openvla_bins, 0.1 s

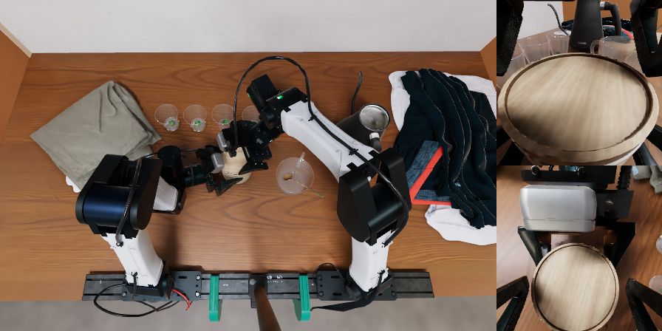R -30 -25 728, -59 46 67, -33 -89 32, 95. L -42 0 777, 92 -24 31, 34 89 -32, 88. Camera 786, 0 -33 -94

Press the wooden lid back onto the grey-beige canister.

128 128 127 128 128 128 255 128 128 128 128 128 128 209
